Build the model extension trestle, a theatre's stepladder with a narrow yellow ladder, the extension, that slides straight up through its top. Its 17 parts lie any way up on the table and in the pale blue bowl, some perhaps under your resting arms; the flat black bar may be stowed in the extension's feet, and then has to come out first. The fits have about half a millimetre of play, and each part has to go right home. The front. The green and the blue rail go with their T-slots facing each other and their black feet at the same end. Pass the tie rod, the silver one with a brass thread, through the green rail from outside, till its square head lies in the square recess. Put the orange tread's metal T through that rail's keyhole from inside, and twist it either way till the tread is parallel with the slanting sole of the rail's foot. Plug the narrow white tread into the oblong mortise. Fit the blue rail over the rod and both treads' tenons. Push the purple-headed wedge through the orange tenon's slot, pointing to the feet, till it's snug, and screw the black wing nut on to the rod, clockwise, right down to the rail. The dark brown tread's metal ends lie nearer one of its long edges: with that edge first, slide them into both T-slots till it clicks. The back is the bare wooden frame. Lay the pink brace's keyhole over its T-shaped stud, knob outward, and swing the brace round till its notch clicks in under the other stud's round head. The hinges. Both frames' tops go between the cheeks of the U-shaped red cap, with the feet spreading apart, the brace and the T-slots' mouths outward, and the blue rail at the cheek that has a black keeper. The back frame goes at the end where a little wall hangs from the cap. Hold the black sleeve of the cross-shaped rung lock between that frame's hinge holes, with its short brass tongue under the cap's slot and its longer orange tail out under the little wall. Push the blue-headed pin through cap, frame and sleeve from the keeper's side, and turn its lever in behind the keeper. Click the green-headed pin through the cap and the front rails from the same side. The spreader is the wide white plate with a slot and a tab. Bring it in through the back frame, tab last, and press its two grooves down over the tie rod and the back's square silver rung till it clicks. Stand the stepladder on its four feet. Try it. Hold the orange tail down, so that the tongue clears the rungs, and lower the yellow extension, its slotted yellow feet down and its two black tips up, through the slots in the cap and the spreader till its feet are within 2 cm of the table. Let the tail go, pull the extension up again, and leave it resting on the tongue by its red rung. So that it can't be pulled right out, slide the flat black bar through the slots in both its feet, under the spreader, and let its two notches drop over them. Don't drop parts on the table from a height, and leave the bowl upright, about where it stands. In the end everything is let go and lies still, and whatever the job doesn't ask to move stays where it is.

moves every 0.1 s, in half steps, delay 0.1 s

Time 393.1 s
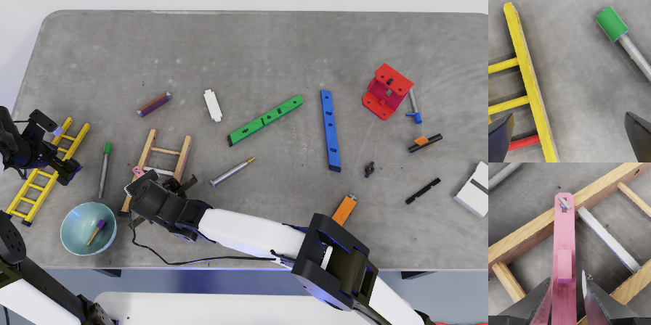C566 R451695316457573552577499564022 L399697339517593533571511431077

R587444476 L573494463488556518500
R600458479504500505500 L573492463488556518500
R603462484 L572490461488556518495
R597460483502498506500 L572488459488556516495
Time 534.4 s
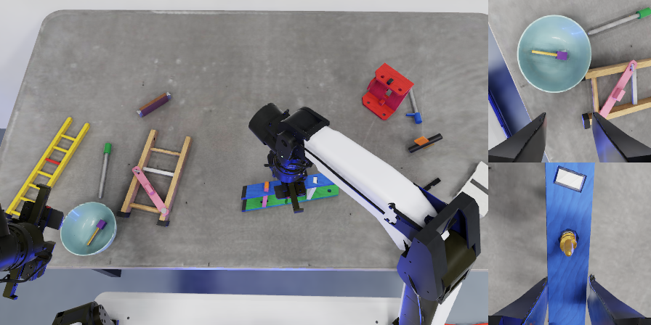C566 R517685319499600500518500402026 L419654288497593536518466592029

L493524529501446473494
L493528529501446473500
L492534529499446473500
L491538527499446473500
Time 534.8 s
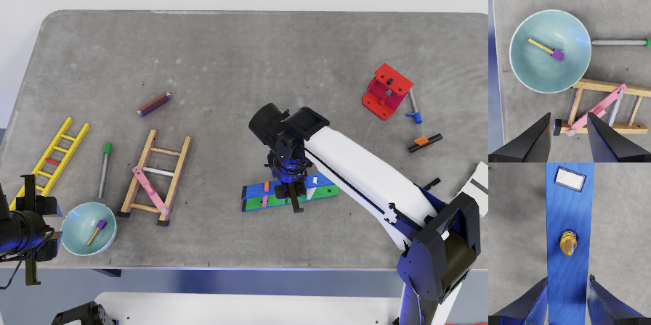C566 R517685319499600500518500402026 L417659292501595533486468594024

L490542525499446473500
L490546525499446475500
L492552523499446475500
L491558521497444476500
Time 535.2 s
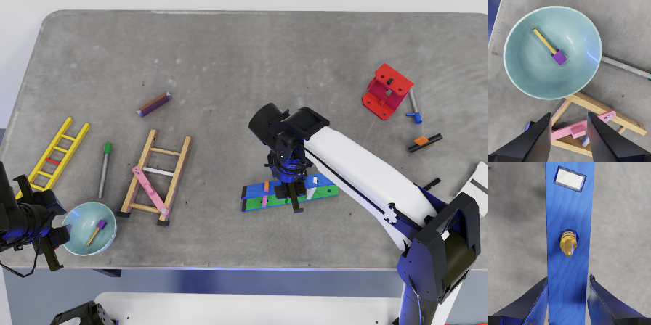C566 R517685319499600500518500402026 L415669296506595529452477585024

L493564519497444476500
L495568518497444476500
L497576513496446476500
L499582513496448476500
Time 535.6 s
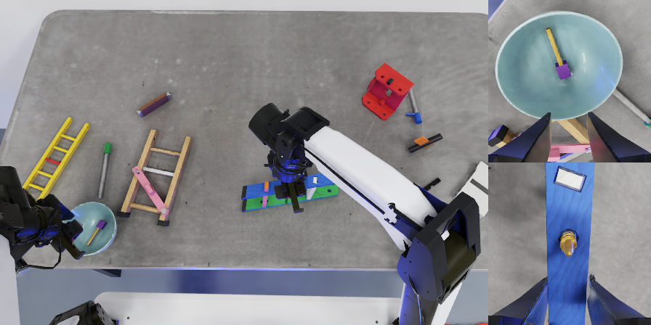C566 R517685319499600500518500402026 L414683299510596527424490564024

L503572510498460484500
L503560512501472489500
L503530510503486495500
L502510508503494497500
